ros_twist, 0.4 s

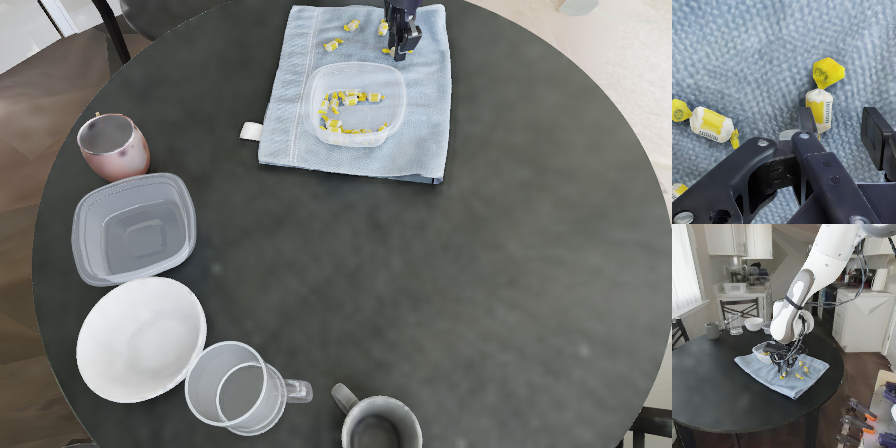R 524 17 29, 0 0 -100, 97 25 0, 34. Camera 1219 -107 655, -45 0 -89, 1 100 0

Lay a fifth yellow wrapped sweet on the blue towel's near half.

twist: {linear: {x: 0.026, y: -0.019, z: 0.135}, angular: {x: 0.00, y: -0.01, z: 0.25}}
gripper: {position: 0.033}
